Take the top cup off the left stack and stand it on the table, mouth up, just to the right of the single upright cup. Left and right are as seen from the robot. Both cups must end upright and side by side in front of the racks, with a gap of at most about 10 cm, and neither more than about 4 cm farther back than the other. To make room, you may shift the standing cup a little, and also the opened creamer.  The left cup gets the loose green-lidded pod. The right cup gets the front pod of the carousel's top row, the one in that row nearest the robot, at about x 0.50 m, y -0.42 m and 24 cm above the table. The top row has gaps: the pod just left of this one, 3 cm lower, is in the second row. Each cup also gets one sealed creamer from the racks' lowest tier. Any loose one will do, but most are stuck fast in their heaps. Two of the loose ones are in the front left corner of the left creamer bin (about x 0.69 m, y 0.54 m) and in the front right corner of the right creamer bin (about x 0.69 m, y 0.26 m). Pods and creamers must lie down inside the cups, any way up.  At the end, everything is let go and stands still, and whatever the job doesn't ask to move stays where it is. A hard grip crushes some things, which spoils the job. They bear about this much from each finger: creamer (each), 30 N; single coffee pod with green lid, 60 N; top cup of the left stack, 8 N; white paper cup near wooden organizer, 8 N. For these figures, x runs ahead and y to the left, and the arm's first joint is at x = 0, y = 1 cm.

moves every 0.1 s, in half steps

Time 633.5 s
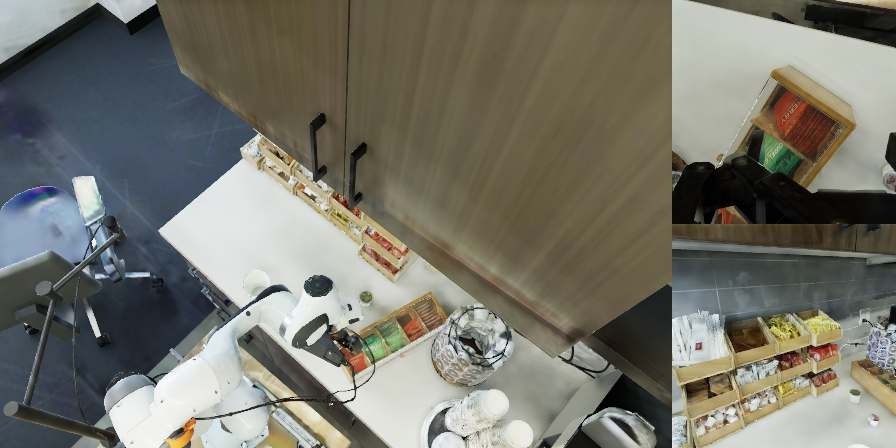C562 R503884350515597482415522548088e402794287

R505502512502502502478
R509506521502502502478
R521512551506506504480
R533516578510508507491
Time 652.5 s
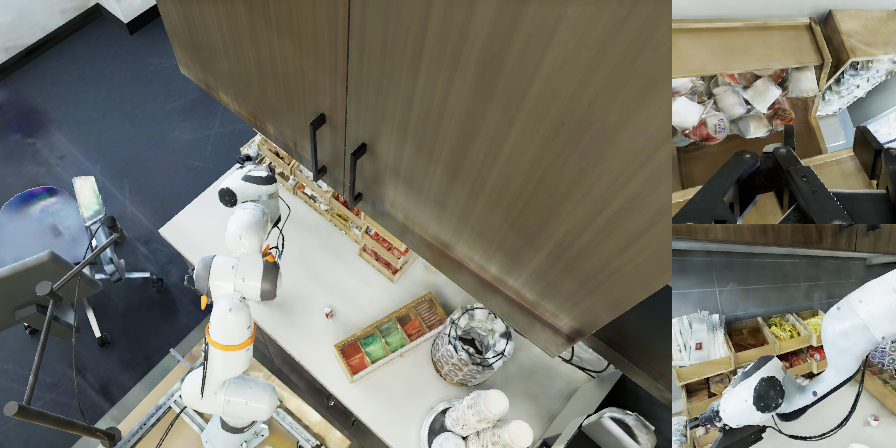C562 R434900524519559578414472542048e438815377

R484536499498492496500
R490524501
R496510502
hold
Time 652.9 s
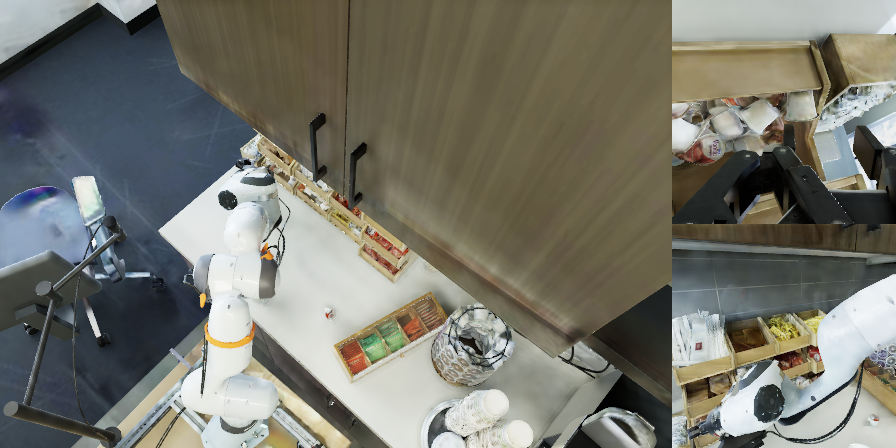C562 R433905524518560578412474540048e437817379

R502494500
R502494498
R500498496
R500500496
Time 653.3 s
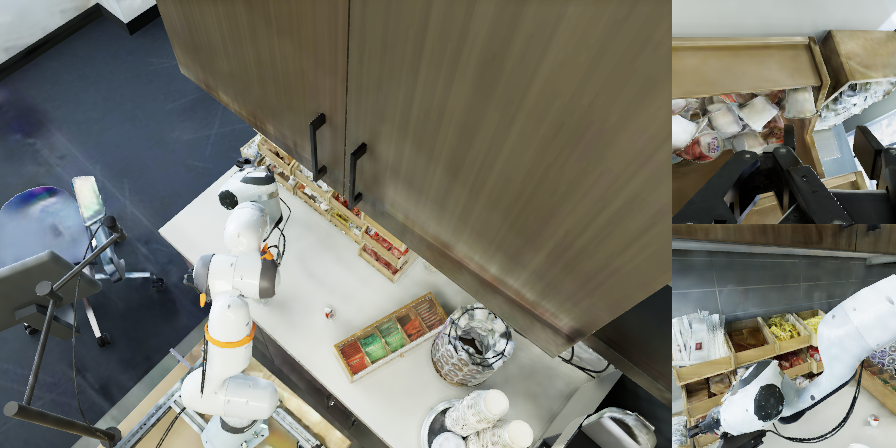C562 R433904524517559579412474539048e437817379

R500500496
R500498496
R500498496
R500498496
R500500496
R500500496
R500500496
R500500496
R500500496
R500500496
R500500496
R506508504504502498485
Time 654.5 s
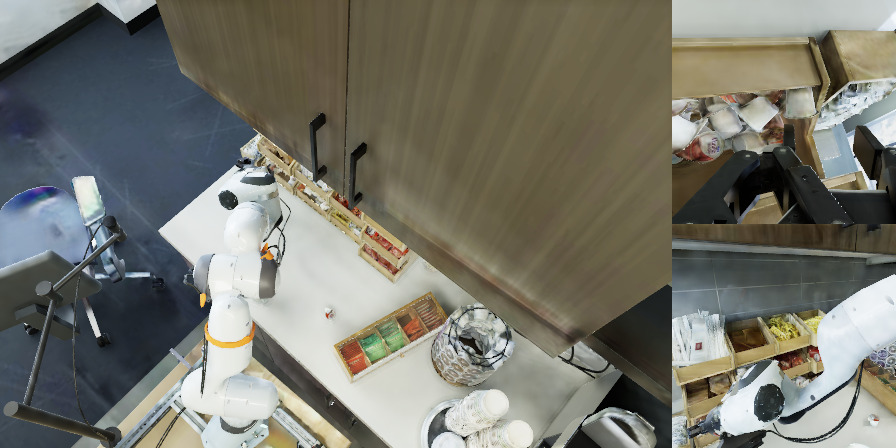C562 R433905524517559579412474539047e437817379

R513514509508504496486
R519522519512506495488
R524524529516508493500
R520526539514506493500
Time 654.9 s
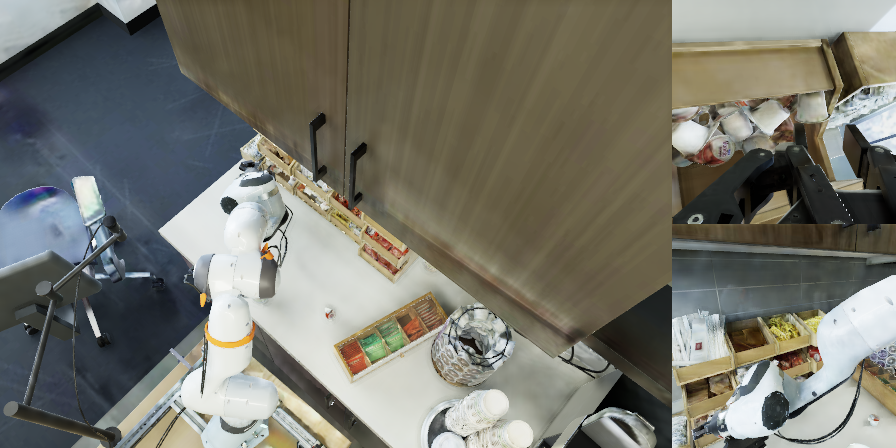C562 R435907523520556581412474539033e437817379

R515524547512506495500
R509522552508504498500
R509520554506502498500
R509520554506502498500
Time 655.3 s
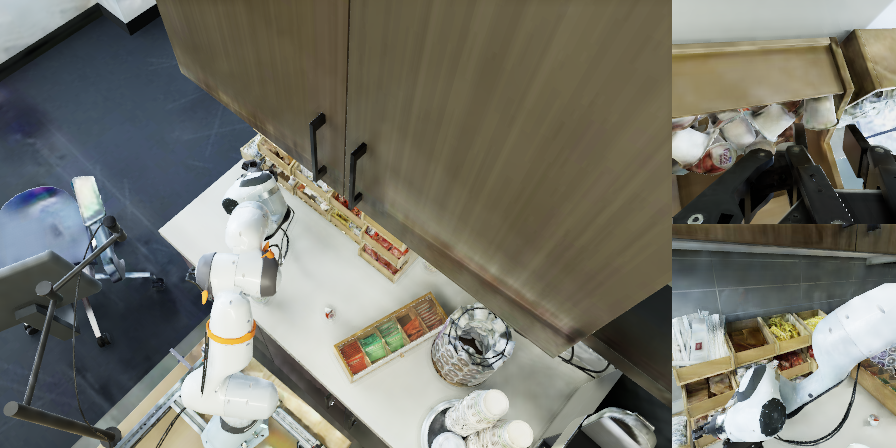C562 R437909527521553582412473540033e437821382

R511520551
R511520547
R511518543
R511516539
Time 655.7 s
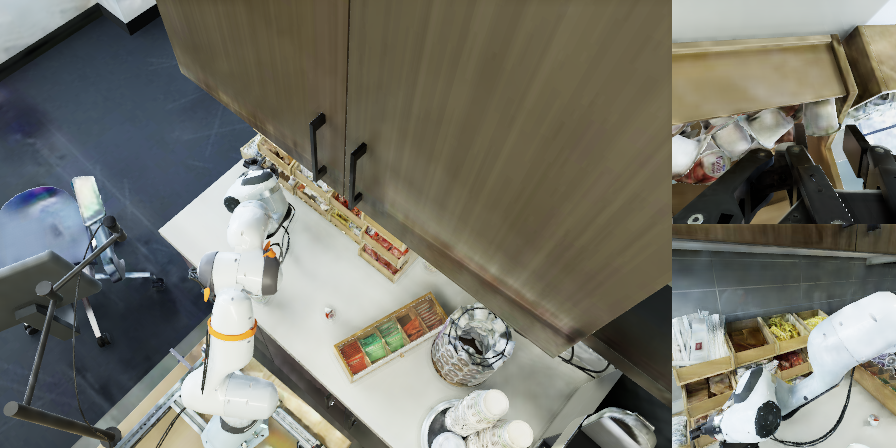C562 R437911530521552583412473540033e437824384

R510514535
R510512529
R508512526
R507512524
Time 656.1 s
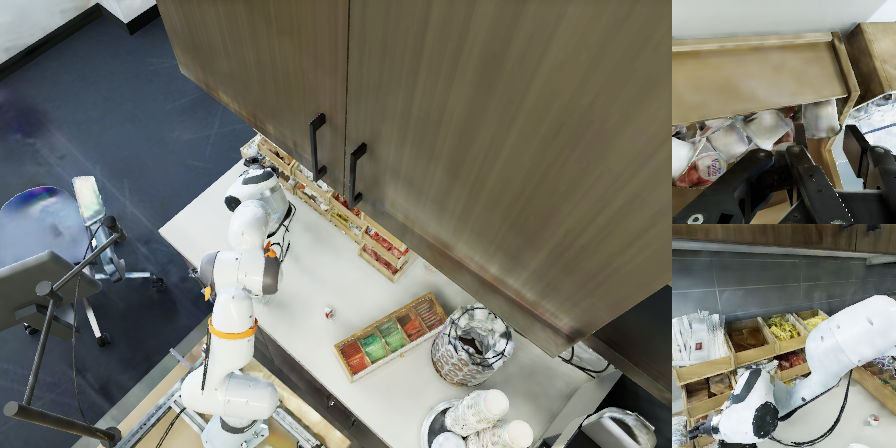C562 R438911532521552583412473539033e438826385

R507510522
R507510520
R507510518
R505508512
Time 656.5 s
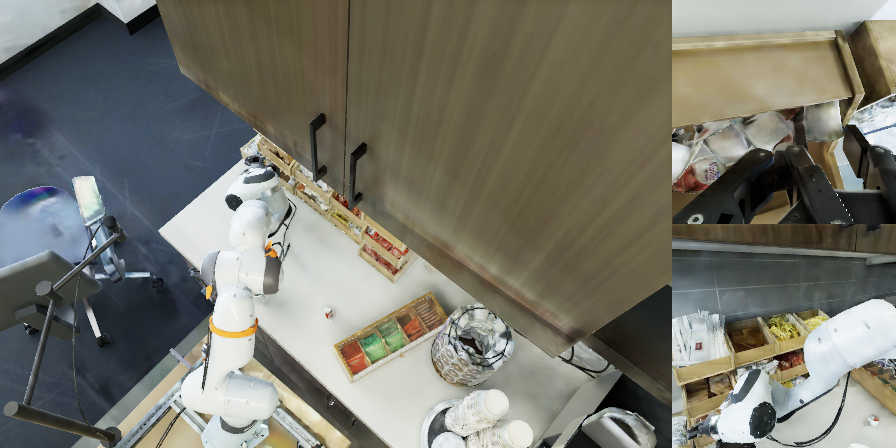C562 R438912534522552583412473540034e438828386

R502504508
hold
hold
hold
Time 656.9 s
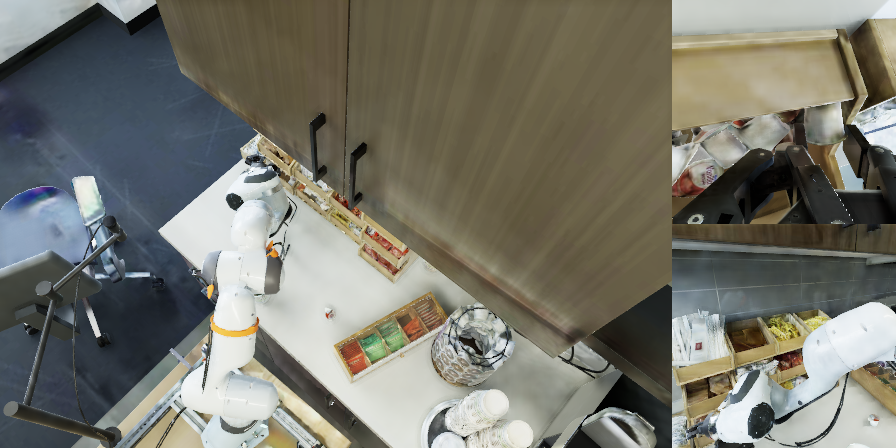C562 R439913535522552583412474540034e438829387

hold
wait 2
R500500496500500500492
R500500496500500500492
R500500496500500500493
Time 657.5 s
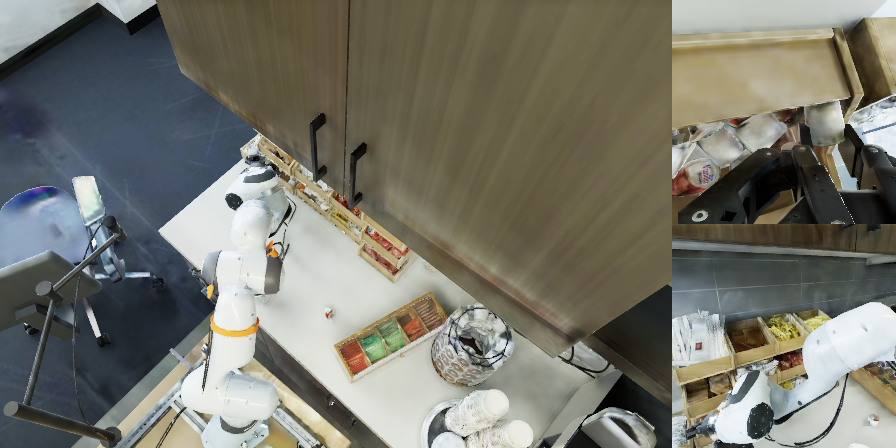C562 R438912535522551583412473540027e438829387

R504502496
R504502496
R504502496
R504502496
R504502496
R504502496
R504502496
R504502496
R504502496
R504502496
R504502496
R503496490
R503490486
R500480474
R496472462
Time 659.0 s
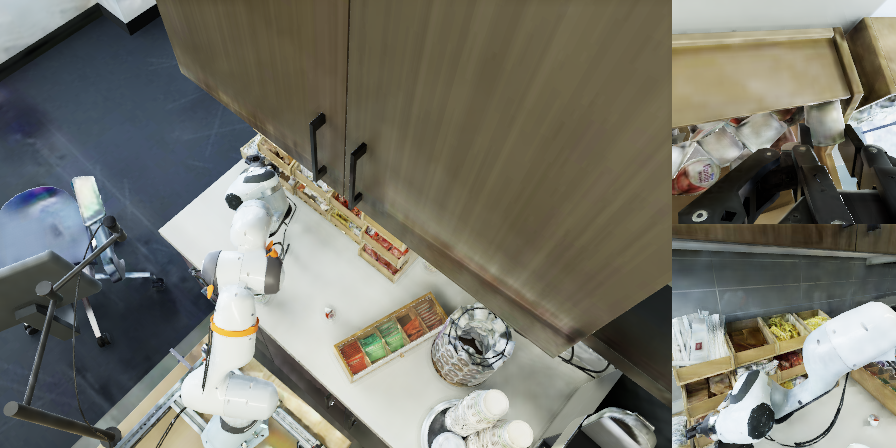C562 R438912534522551583412473539026e438828386

R478456441488498505500
R459444424481496509500
R446432411473502516500
R449434415473502516500
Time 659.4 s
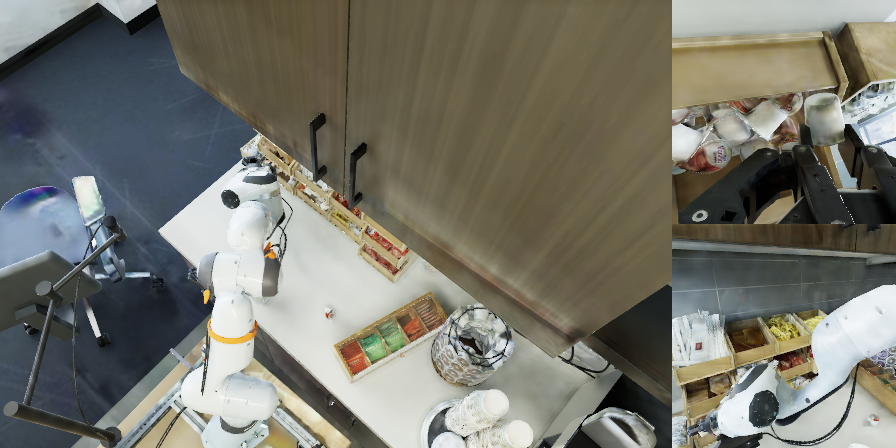C562 R436907527521559578414473544026e438820381

R448426405469508518500
R455440417475506516500
R459430392465514518500
R462422368457522523500
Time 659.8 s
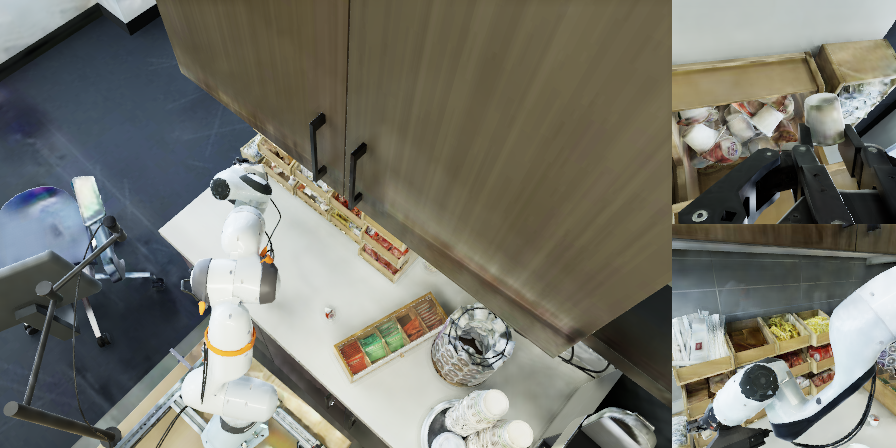C562 R430899516519572567421471554026e438808371

R470422342455520521500
R475426321461514514500
R494446306470506506500
R511464301476500500500
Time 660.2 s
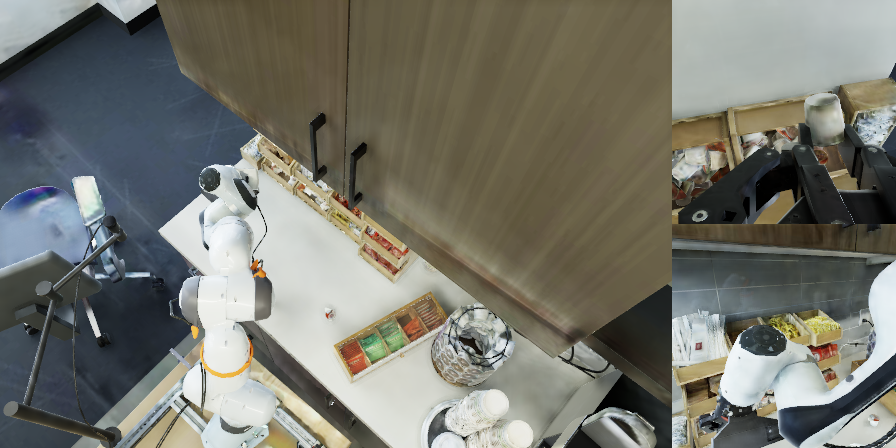C562 R426892496517585550428476565026e437797357

R521476300480498497500
R526478302484496495500
R524472304486496495500
R522468308488496495500
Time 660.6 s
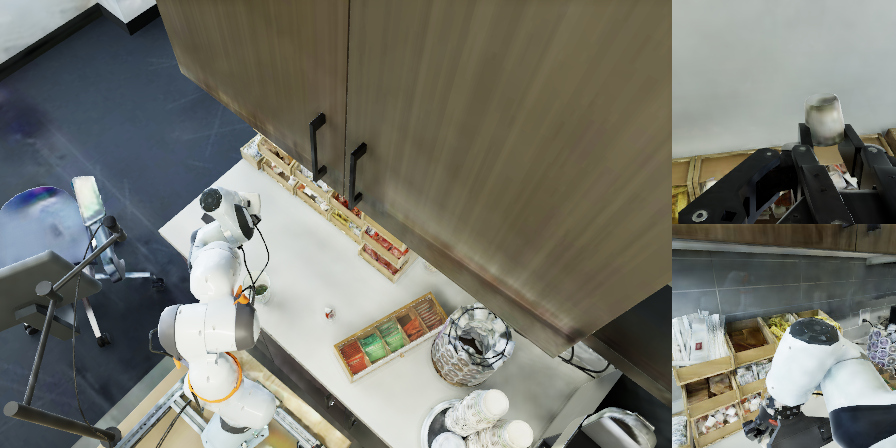C562 R430894464518591538427486567026e429787334

R520462312490496495500
R522460314492494495500
R519458320492494497500
R513458325494494496500
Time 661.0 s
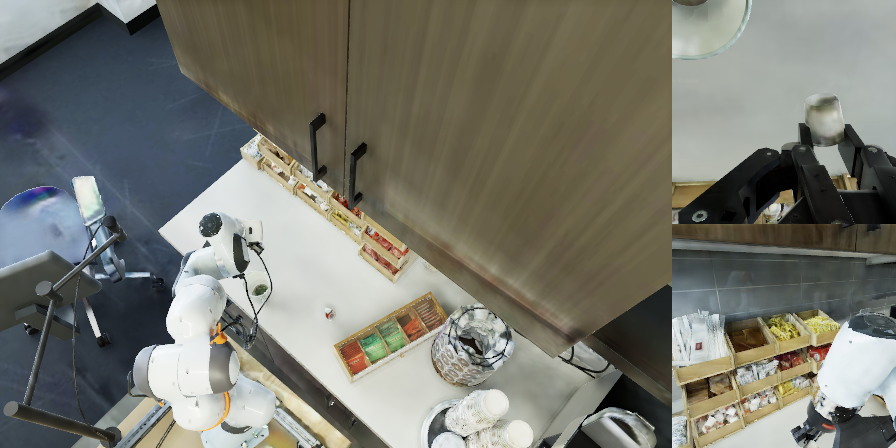C562 R435895436520594529426496567026e421785311

R507458351496494498500
R502458374498492500500
R496460406502492502500
R494462430502494502500
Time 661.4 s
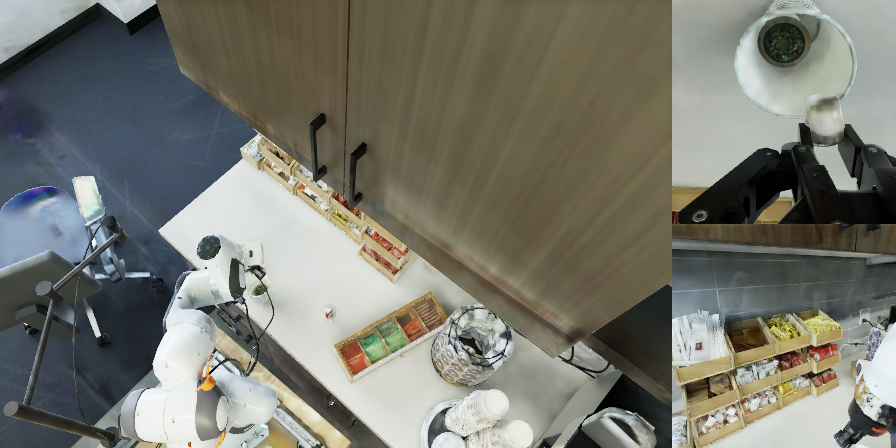C562 R438894415523595523425502567026e417789291

R489462455504494504500
R486464471504494504500
R485464485506494506500
R484464493506494506500
